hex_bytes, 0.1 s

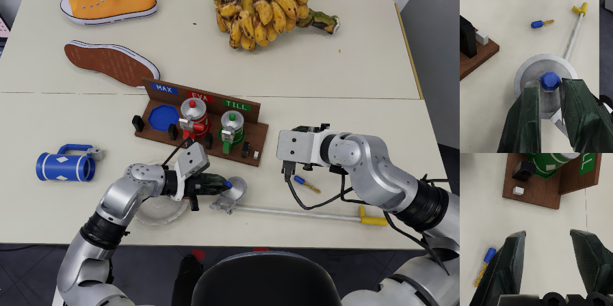R 128 533 250, -40 79 46, 10 -47 88, 39. L -11 592 182, 89 45 11, 27 -33 -90, 15. Camera 678, 0 92 39, 100 0 0

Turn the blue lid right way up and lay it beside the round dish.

7D07E183788F7528578947D37DF80383075B88CFFF
